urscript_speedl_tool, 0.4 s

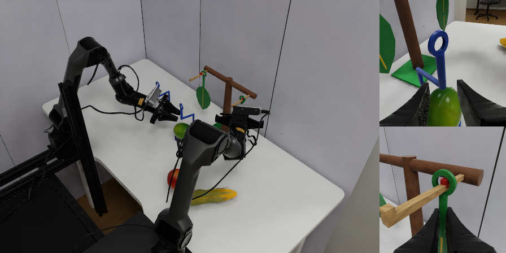R 181 854 1020, 20 5 98, 98 0 -20, 8. L -56 963 1112, 92 27 -27, -28 -1 -96, 35. Camera 1080, 0 68 74, 100 0 0

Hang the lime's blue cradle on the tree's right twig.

speedl(in_tool([0.002, 0.001, 0.005, 0.01, 0.02, 0.00]), a=5) # right
rq_move(255) # right
speedl(in_tool([0.009, 0.001, 0.028, 0.01, 0.04, -0.01]), a=5) # left
rq_move(170) # left
